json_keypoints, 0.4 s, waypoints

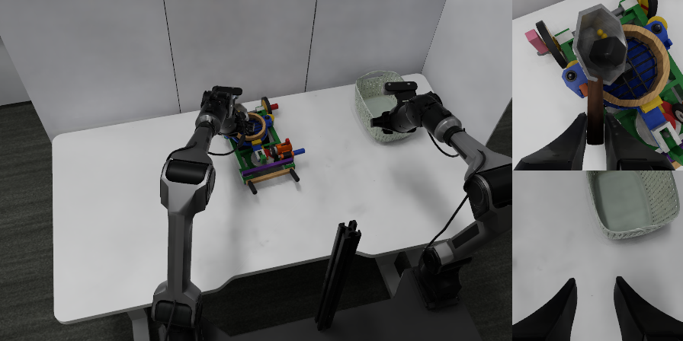R 352 -292 207, 52 -5 -85, -12 -99 -1, 32. L 484 103 127, 36 -17 -92, -38 -93 2, 14. Camera -433 230 1231, 57 -12 -81, -21 -98 0
{"right": {"points": [289.8, -286.2, 309.1, 355.1, -266.6, 207.0, 349.0, -318.1, 206.4]}, "left": {"points": [440.6, 123.1, 237.0, 477.5, 87.2, 127.3, 490.3, 118.6, 126.6]}}

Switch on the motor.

{"right": {"points": [289.8, -286.2, 309.1, 355.2, -266.2, 207.1, 349.0, -318.4, 206.4]}, "left": {"points": [422.2, 90.6, 232.1, 479.9, 88.6, 126.5, 487.6, 106.1, 132.2]}}
